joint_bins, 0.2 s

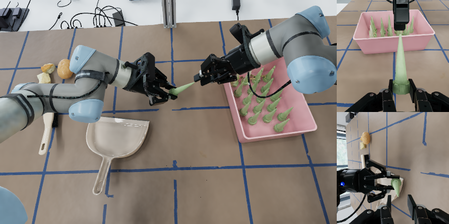R joints 84 -78 106 -110 -42 -11, 542 -95 229, -1 76 -65, 1 -65 -76, 32. L joints -95 -112 -110 -43 41 82, 541 -7 156, 1 -76 -65, -100 -1 0, 31. Camera 177 -14 797, 42 3 -91, -2 -100 -5

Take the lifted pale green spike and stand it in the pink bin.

134 134 131 112 129 137 93 128 128 128 128 128 128 1
